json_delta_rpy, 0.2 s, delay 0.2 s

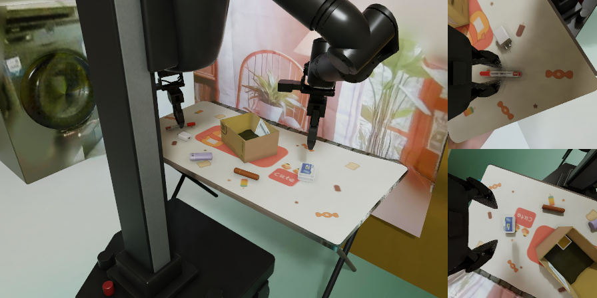R 293 -302 126, 0 0 -100, 92 40 0, 88. L 264 321 16, 8 -4 -100, 47 88 0, 34. Camera -644 -723 672, 66 57 -50, 65 -76 0

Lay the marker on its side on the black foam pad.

{"right": {"grip": 0.96}, "left": {"position": {"x": -1.1, "y": -0.3, "z": -0.5}, "rotation": {"roll": -0.2, "pitch": 0.1, "yaw": 0.0}, "grip": 0.07}}
